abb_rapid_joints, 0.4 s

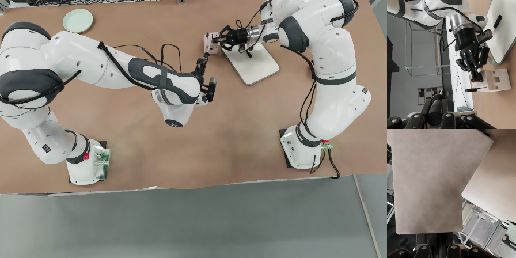R joints 35 41 -25 -115 109 90 -3, 541 -150 128, 1 99 -14, -84 -7 -55, 15. L joints -57 14 -22 -128 117 116 -53, 314 -73 277, 90 -42 -16, -15 6 -99, 16. Camera -286 18 1078, 33 -2 -94, -7 -100 0
T_ROB_R: MoveAbsJ [34.9,41.4,-24.8,-114.5,109.2,90.1,-2.9], vmax, fine, tool0;
T_ROB_R: g_MoveTo 14.9;
T_ROB_L: MoveAbsJ [-56.6,13.9,-22.1,-128.5,117.4,115.7,-52.5], vmax, fine, tool0;
T_ROB_L: g_MoveTo 15.7;

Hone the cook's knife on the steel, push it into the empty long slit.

T_ROB_R: MoveAbsJ [34.9,41.5,-24.8,-114.5,109.2,90.1,-2.9], vmax, fine, tool0;
T_ROB_R: g_MoveTo 44.1;
T_ROB_L: g_MoveTo 0.0;
